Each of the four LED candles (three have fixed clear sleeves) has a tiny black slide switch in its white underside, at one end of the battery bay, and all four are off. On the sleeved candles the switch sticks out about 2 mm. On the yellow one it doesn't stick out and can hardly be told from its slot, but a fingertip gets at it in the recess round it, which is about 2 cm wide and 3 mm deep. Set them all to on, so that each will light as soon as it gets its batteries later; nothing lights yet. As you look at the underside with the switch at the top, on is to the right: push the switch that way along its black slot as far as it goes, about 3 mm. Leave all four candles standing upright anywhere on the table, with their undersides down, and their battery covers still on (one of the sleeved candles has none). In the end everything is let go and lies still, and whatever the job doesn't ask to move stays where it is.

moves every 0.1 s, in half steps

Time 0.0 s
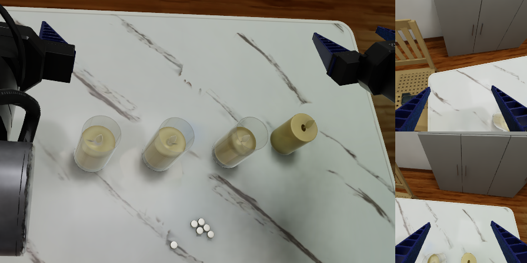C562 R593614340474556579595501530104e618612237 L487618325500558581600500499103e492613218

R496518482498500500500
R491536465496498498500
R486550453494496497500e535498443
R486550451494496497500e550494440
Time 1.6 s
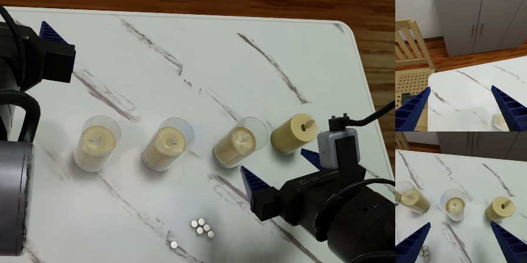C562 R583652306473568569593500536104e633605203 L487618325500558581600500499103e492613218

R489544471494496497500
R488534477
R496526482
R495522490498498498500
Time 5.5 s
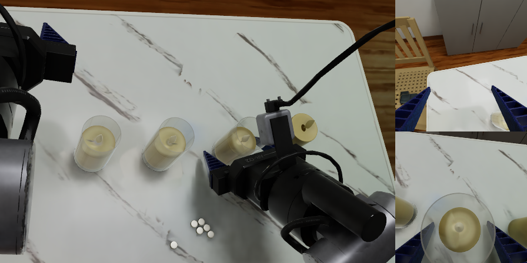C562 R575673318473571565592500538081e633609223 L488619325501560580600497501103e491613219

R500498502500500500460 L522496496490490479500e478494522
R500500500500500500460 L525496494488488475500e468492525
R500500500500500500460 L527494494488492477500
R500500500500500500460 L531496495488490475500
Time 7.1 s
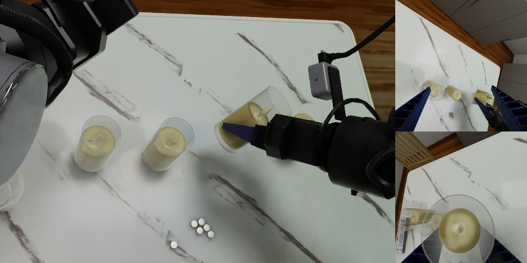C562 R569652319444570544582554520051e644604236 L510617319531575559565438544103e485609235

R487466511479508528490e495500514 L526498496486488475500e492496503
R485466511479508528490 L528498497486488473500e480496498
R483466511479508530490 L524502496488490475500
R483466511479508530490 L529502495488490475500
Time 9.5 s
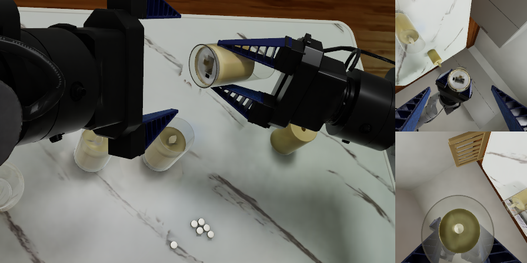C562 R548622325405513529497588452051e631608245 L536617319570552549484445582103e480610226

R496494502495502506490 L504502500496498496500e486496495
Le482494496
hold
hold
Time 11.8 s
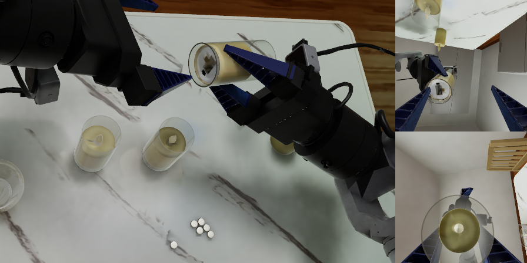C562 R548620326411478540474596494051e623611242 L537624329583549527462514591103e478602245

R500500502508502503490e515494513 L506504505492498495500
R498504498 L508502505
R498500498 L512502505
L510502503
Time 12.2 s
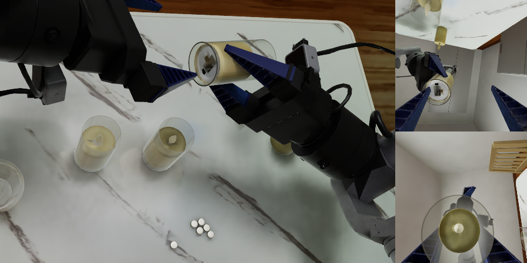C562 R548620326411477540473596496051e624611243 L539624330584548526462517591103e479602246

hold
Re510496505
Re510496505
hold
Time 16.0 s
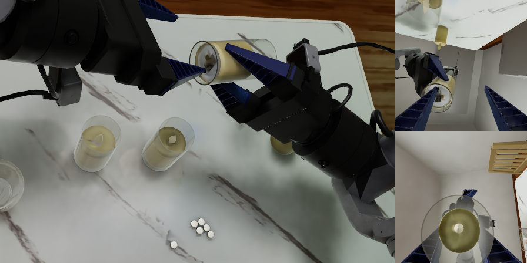C562 R548620326411478540474597497051e626610243 L543626330584549525463518591081e479601247

R504502498 L490496501502498500523
R512508499 L484496499502498500523
R522520502503500490490 L477498492500498500513
R530530503506502482490 L473500486
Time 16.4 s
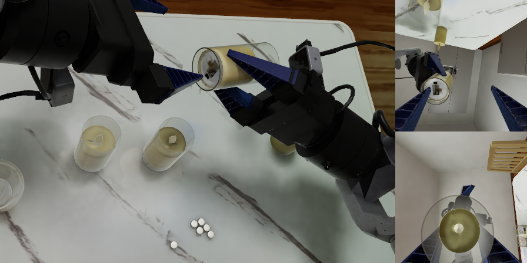C562 R550622325410480538477597498051e628609244 L540625330583549526462517591103e477601246

R530532499510502473490 L474506480506506505500
R528534497511504465490e552488485 L478510478509512511500
R524532496513502465490 L480514478513518517500
R521532490513500465490 L484516478518524520500
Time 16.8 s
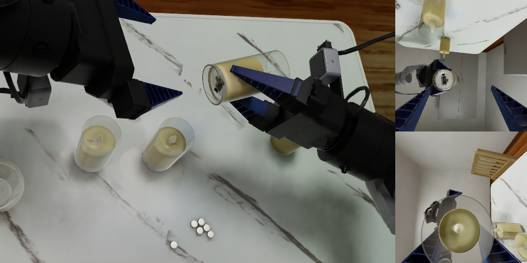C562 R555629325408498538501600507051e636607241 L536628325581554522470506595103e474601245

R523532494513502465490 L486514479518526520500
R525532494513502465490 L486516479518526522500
R523532494513502465490 L486518479518526522500
R523532492513502465490 L488518479518526522500
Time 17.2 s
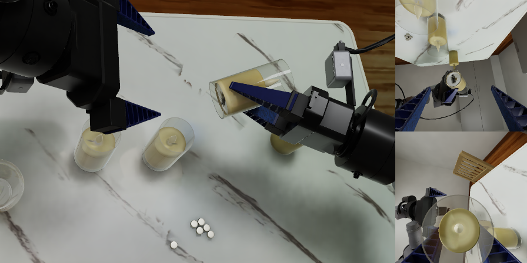C562 R560636323410518540527595517051e645604238 L533631321576563514489490599103e471598247

R521532492513502465490 L488518479518524522500
R521530492513502465490 L488516479520524522500
R521530492513502465490 L488518479520526522500
R519530492513500465490 L488520477518526520500
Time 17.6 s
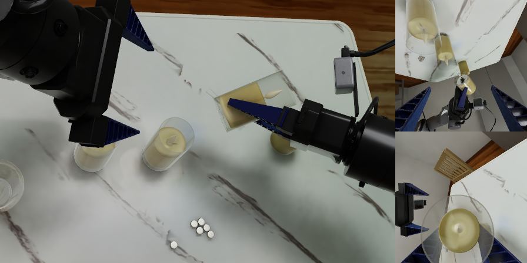C562 R564643322418537543551583524051e652599237 L531635317568573511510476596103e469597247

R519530492513500465490e519486494 L490520477518526520500
R519530494515500465490e511494489 L490520479518526522500
R517530493515502467490 L490522477518526522500
R517530493513502467490 L490520479518526522500
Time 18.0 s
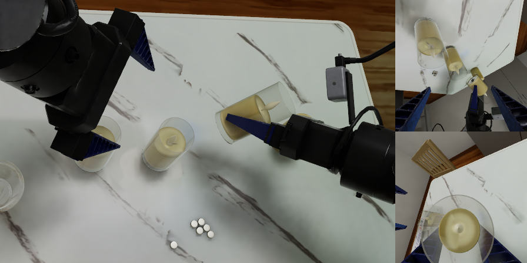C562 R568651320430553548570564532051e654598235 L529640313558581510532466588103e467596246

R515528493513502467490 L490520477518524522500
R513528493513500467490 L490522477518524522500
R511530493513500467490 L490522477518526522500
R513532493513502467490 L490522479518526520500
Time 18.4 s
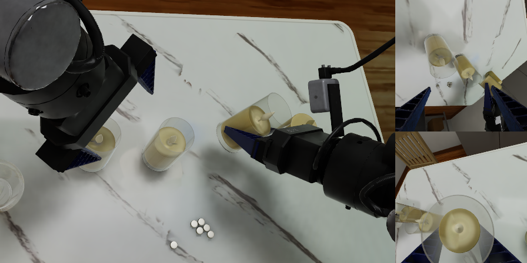C562 R572657320446564555584540537051e649602231 L527644309546588512553461575103e465595245

R511532493513502469490 L492522479518526520500
R511534493513502467490 L492522479518526522500
R509536495513502467490 L494520479518526522500
R505536492511500467490 L492522479518526520500
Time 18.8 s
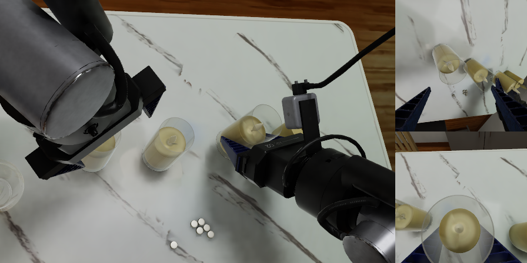C562 R574664319464569562591513538051e640607226 L525649305535592517572462558103e463595243

R507538493508500473490 L492522479518526520500
R503540494508502479490 L492522479518524520500
R504536496503502488490 L496522480518526520500
R498528496 L494524479518526522500
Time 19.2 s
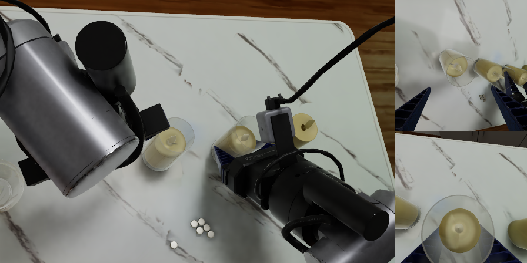C562 R574671318473571565592500538051e633609224 L524653302525594524587467538103e461595240

R504514500 L494524479518526522500
R502504502 L496524480518526520500
L496524480518526520500
L494524479518526520500
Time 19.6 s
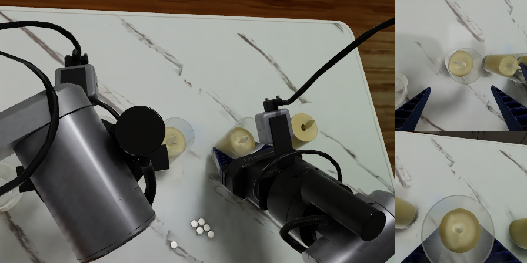C562 R575672318473571565592500538051e633610224 L522658298516593534596478517103e460596237

L496526482516524520500
L495526484514522519500
Re511496507 L499516488509516511500
Re511496507 L499514494509512509500
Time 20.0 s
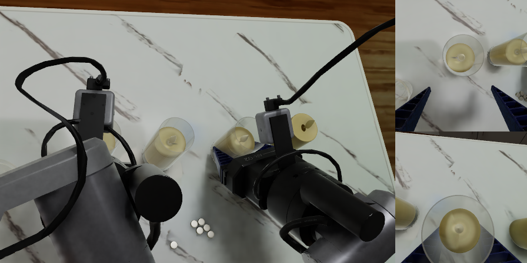C562 R575672318473571565593501538051e634609224 L522662296511590542599488501103e460596234

L496514500511512511500
L501516494507512511500
L500514498507512509500
L500508498504506504500
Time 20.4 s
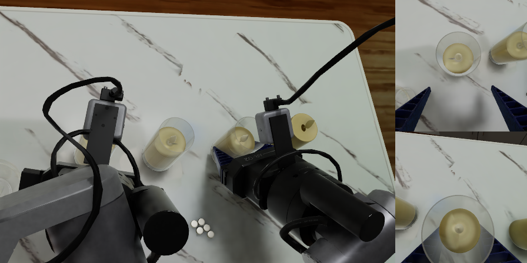C562 R575672318473571565593500538051e634609224 L522665296509588546600494492103e460597234

L498508500503506506500
L495508506505508509500
L499510506507510509500
L499504506506506505500
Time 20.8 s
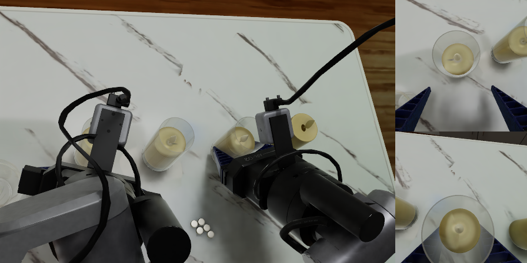C562 R575672318473571565593500538051e634609225 L521666297507587549599500487103e460597234

hold
hold
hold
R500500500500500500540 L499504512
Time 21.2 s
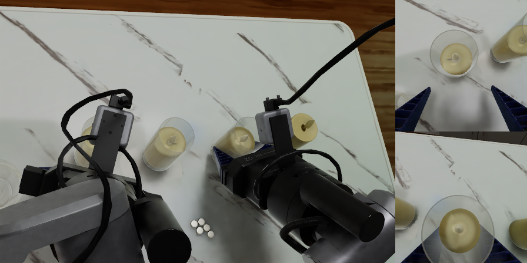C562 R575672318473571565593500538053e634609225 L521667297507587549599500486103e461597234

R500500500500500500540 L498508520
R500500500500500500540 L499510532
R500500500500500500528 L501512538
R500500500500500500513 L500506526
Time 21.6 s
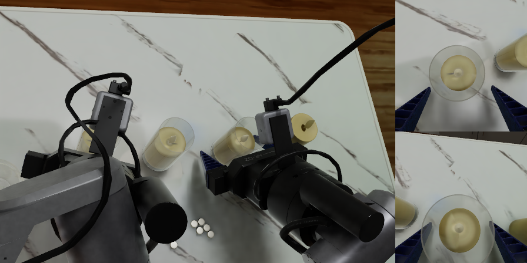C562 R575672318473571565593500538100e634609225 L521669303507587550599500486103e462597237

R503490494500500500505 L500506522
R503482490 L502508524
R501480490 L502506526
R501486494 L501504516
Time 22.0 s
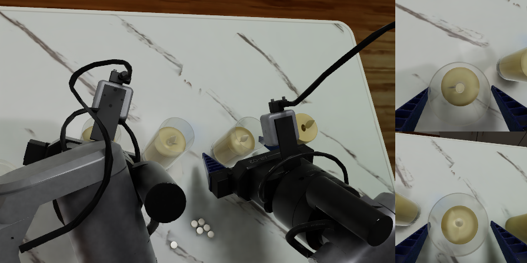C562 R575670317473571565593500538103e635609223 L522670307507587550599500486103e464597239

R503488494 L501502512
R503488494 L501502510
R501488494 L503500510
R501488494 L503502510
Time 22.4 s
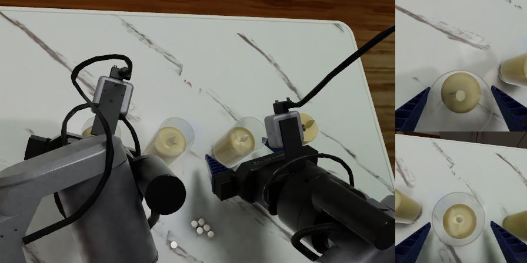C562 R576667315473571565593500538103e636608222 L522671308506587549599501486103e464597240

R501488494 L503502510
R503488494 L501500510
R500492498 L501498506
L502498504
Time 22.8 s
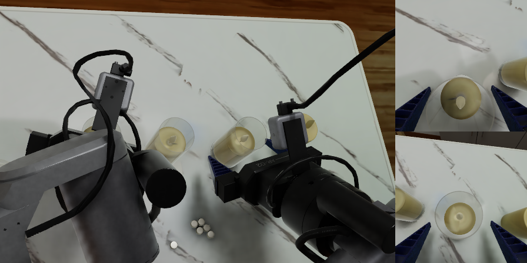C562 R576666315473571565593500538103e637608222 L522671310506587550599501486103e465597241

hold
hold
R500490500 L502498502500500500460
R500480498 L502498502500500500460
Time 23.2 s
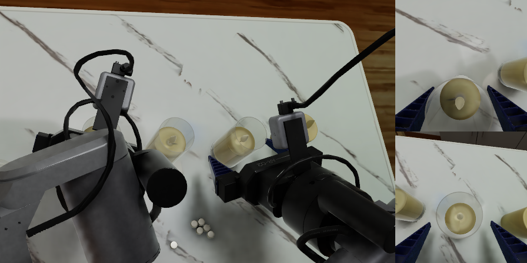C562 R576665314473571565593500538103e637608222 L522671310507587550599500486080e465597241

R502468496 L500500502500498500460
R503464494 L498500500500498500460
R502460496495504508500 L498500500500500500460
R500460496491508513500 L498500500500500500460
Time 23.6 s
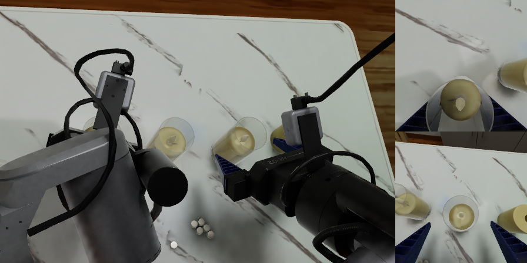C562 R577658313472572563593504536103e638607222 L522671310506587550599500486052e465597241

R502458500486514517500 L500492500500500500460
R502458500482516520500 L500482500500500500460
R500456504482516524500 L502470500499500490490
R499456506482518524500 L502464504498500480490
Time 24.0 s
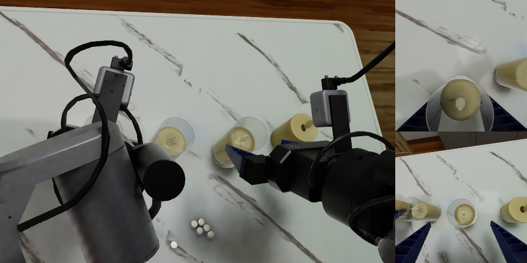C562 R577651312467576556594523524103e638608226 L523667310511587549599495487052e462595240

R501458506480518522500 L501462506499500472490
R500458504480518522500 L504462504499502466490
R499456506482518522500 L506462505497502464490
R497456506482516524500 L503464506497500464490
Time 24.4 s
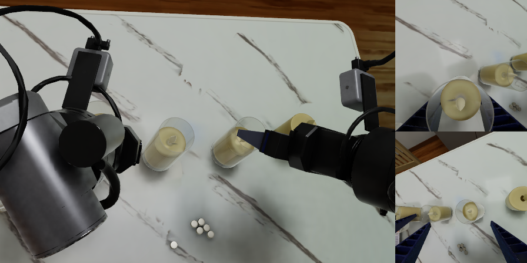C562 R576643311461579548591541507103e636608231 L525659310533582546594470485052e453589236

R499458508480518524500 L505464510497500464490
R499460510480518522500 L501466510497498464490
R495460510480518522500 L503466512497498464490e480482482
R495460510480518522500 L503468510495500465490e485486487
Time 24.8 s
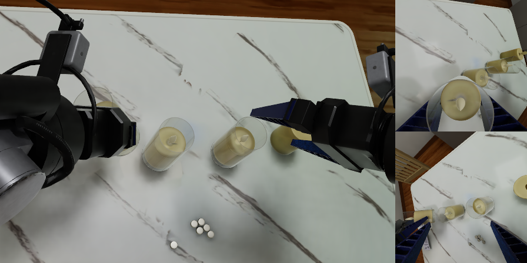C562 R575634312453578541582556488103e634609237 L527652312555571544582445486052e448584233

R493462509480518522500e519488534 L505468514497498464490
R493462511480518522500e529484533 L503468516497498464490
R495464512482516520500 L503472512495498465490
R491464511480516522500 L505470516495498465490
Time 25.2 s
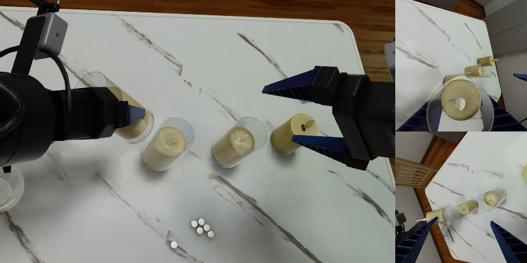C562 R573627314445576536570565469103e636607243 L529644314572555542565425487052e448585232

R487466511480518524500e512490525 L509470513495500463490
R485466515480518524500e518486524 L507470515495498463490
R483472513480516522500 L507470515495498463490
R479470514480518522500 L509470515495500461490
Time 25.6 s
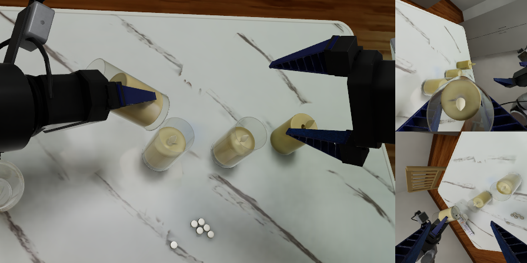C562 R570620316437571532553569450103e637605247 L532637317585534540541410489052e454593231

R473474514478518522500e499496516 L509470515495498461490
R471478515480516522500e503494514 L507470517495498463490
R469488513480516522500 L509470515495500463490
R463492511478516524500 L511468517495500463490
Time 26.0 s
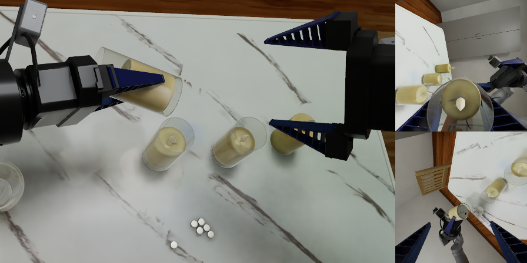C562 R563617318429565529534567434103e635606249 L534630319592511539515401492052e463599234

R461496509478516524500 L513468517495500463490
R465498509480516522500e485508491 L511470517497500466490
R479500506489510513500e501502492 L505484512498500478490
R484506503489508511500 L503486510498500482490
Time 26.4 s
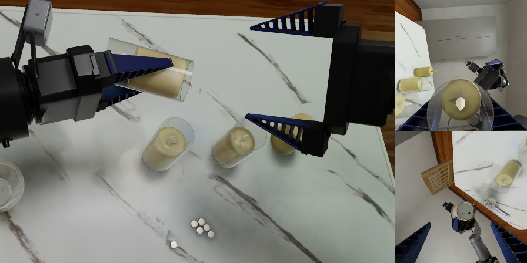C562 R557616320424558529519562424103e632607248 L536625321592492538494400494052e470602239

R480506502489510513500 L505482510498500482490
R480506500489508511500 L507484509498500482490
R484504501491506509500e509500495 L505488509499500486490
R490502503493504505500e516496497 L503492506499500490490
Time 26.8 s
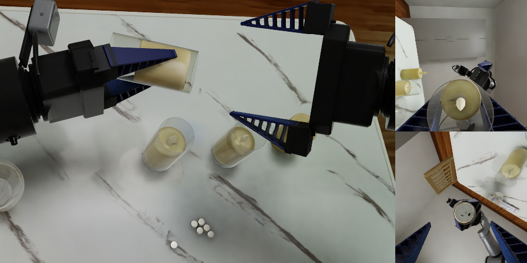C562 R554616320421554529510558419103e630608247 L537622323591483538483402495052e475602243

R494506499493504505500 L503490506499500490490
R490504501493506507500 L503490506499500490490
R488504501493506507500 L505488507499500488490
R488504503493506507500e510498497 L503488506499500488490
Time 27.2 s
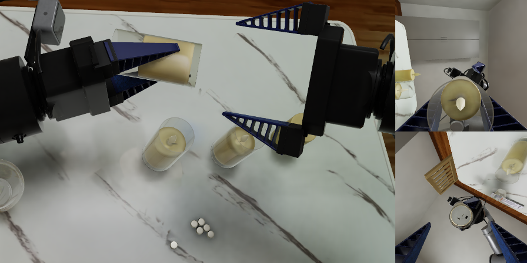C562 R552617320420552530504555417103e630608245 L538620324589476538475403496052e478602246

R492504501496504504500e514496499 L502494504499500494490
R500506498
hold
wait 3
R498492502506496501500 L500500500486504503490
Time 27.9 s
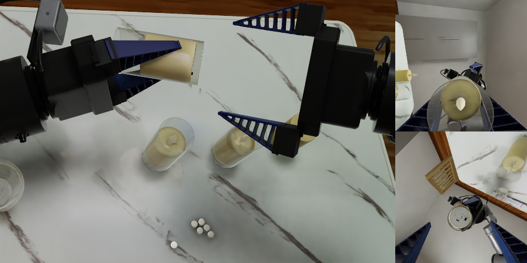C562 R551617320420551530504555416103e632608245 L538620324589475538474404499052e478602246

R496486504512494499500 L500502500469508505490
R493480509518492500500 L503504494465510505490
R491474511522488500500 L505504492467510505490
R489474511522488500500e513490517 L505504494467510507490
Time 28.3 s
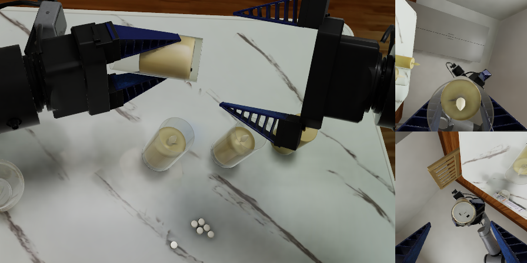C562 R550613322418548531509566425103e632607247 L538620325592488538477406525052e472601243

R489474511522490500500 L505504494465512507490
R485478509522488500500 L505504494465512505490
R485480511522488500500 L504502496469510505490
R489488509512494499500 L504502498482506504490
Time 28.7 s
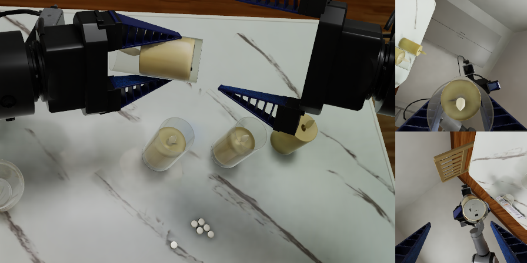C562 R547609324415543532515576437103e633606250 L538621324594499533483414548052e467597244

R490494505508496499500 L502502498486506505490
R488496505508496499500 L502504496482506504490
R486496505506496501500 L502502498484506503490
R488496505506498501500 L504502496486506503490
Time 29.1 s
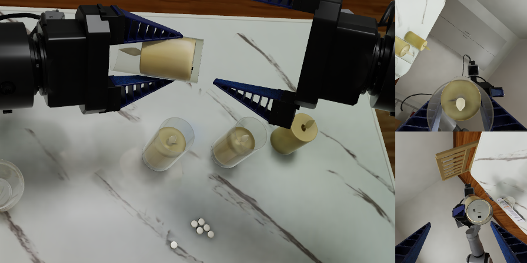C562 R545608324415542532517579441103e632606252 L539621324596505529486420559052e465595245

R488498503 L502502498492504503490
R486500503
R486498503
R492500501
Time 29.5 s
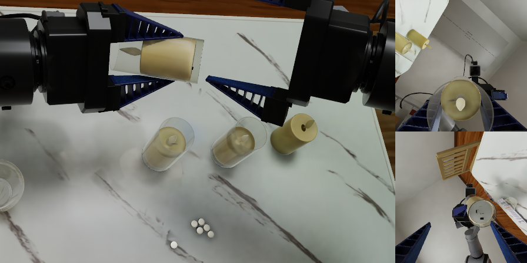C562 R543608325415542532518580442103e631606252 L539621324596506528487421561052e465594246

R496500502
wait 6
R494500501
R490500501
R488502501
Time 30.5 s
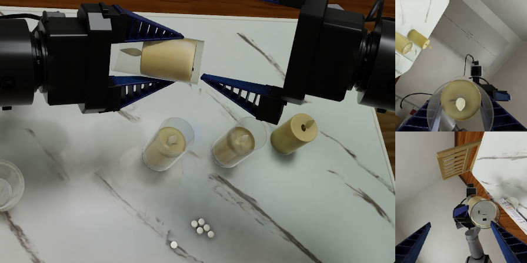C562 R542608325415542532517580442103e630606253 L539621324596507528488421561052e465594246

R490502501
R490502503
R490502503e505494509
R488502503e507494509
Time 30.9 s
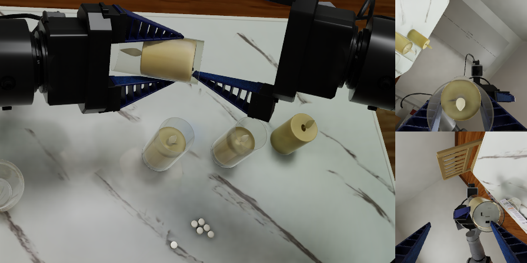C562 R539608326415541532517580442103e630606254 L539621324596507528488421561052e465594246

R490502501
R500500500
R500500500
L502498498
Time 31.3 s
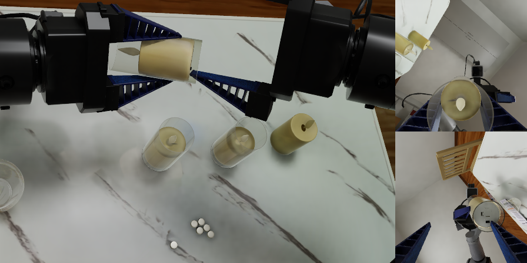C562 R539609326415542532517580442103e630605254 L538622324596507528488421561052e465594246

R502500500
hold
hold
R500500500500500500478
R500500500500500500478
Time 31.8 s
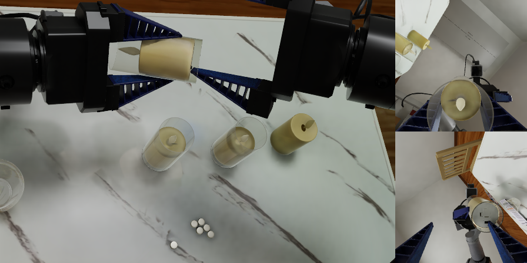C562 R539609326415542532518580442090e630605254 L538621324596507528488421561052e465594246

R500498500500500500487
L502502496
L502502496
R500496502 L502502496
R500496502 L502502496
R498496502 L502504496
R498496500 L500504496
R498496500 L500504496
R498496502 L502502496
R500496502 L502502496
R500496502 L502502496
R498496500 L502504496
R498496500 L500504496
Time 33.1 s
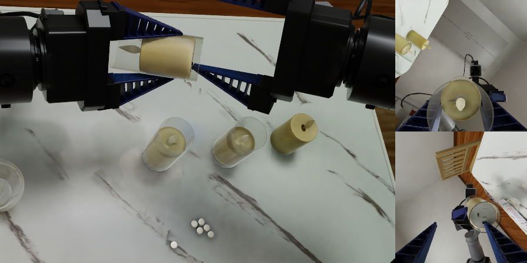C562 R539609326415542532518579442083e631605254 L538621324596506528487421561052e465594246

R512490499502500500522 L494508495
R526484496502500500522 L488512495
R547484494500502500512 L480522496501500510490
R557490491 L476528494504500518490
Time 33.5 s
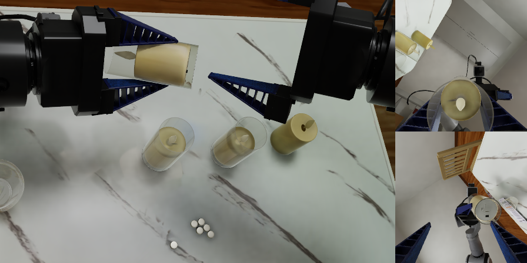C562 R545606325415541532517580442103e635604253 L537623323596510527491420560052e464593246

R563500490507496495500 L477534492509502529490
R563508490513492487500 L479538488511504535490
R561516489518490482500 L481534488513504537490
R559520487522486478500 L481534488513504537490
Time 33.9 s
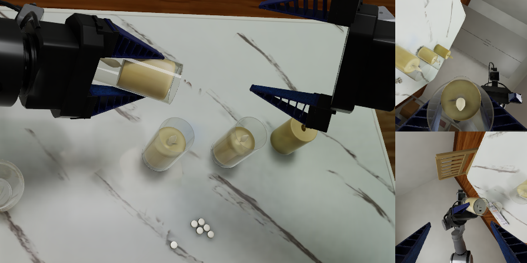C562 R558608323417546531529583453103e643602250 L533630320592531525514416553052e457589244

R557524487524486476500 L483532486511504535490
R557526489524486476500 L483532486511504535490
R555528487522484476500 L485532487513506537490
R555530489522484476500 L485532489513506537490
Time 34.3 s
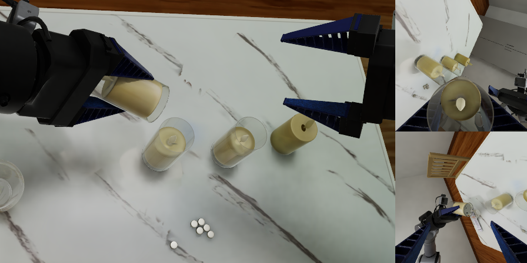C562 R569614320422555531548583472103e650598247 L530637318582552525537419545052e451583243

R553532489524486476500 L487530491513504535490
R551534489522486476500e518494474 L485530489513504535490
R551536489522484476500e516496473 L487530489513506535490
R551536491524484478500 L487530489513506535490e491478507
